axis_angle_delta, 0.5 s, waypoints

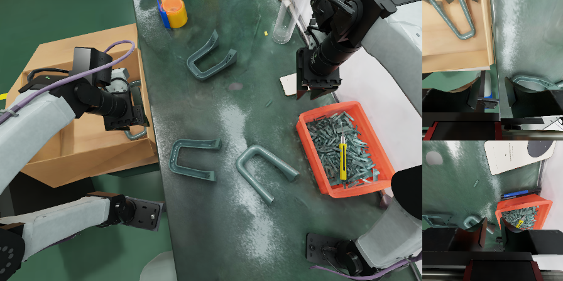R 381 -150 140, 17 3 -98, 11 -99 -1, 33. L 254 315 88, 29 1 -96, 29 -95 7, 61. Camera 86 14 610, 27 13 -95, 17 -98 -8

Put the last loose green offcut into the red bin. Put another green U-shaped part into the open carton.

right position: 3.7 6.3 -5.8; rotation: -0.04 0.03 -1.00 31.1; gripper: 3.3
left position: -6.6 -9.5 -0.3; rotation: 0.35 -0.17 -0.92 13.6; gripper: 6.2
